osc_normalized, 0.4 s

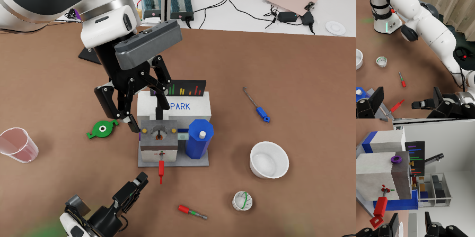R 207 55 159, 80 -61 0, -1 -2 100, 47. L 251 29 418, -54 -40 -74, -73 66 17, 79. Camera 12 5 848, 49 -5 -87, 1 -100 7

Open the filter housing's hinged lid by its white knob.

[-0.001, 0.002, 0.000, 0.003, -0.004, -0.009, -0.03, 0.000, 0.000, 0.000, 0.000, 0.000, 0.000, -0.82]
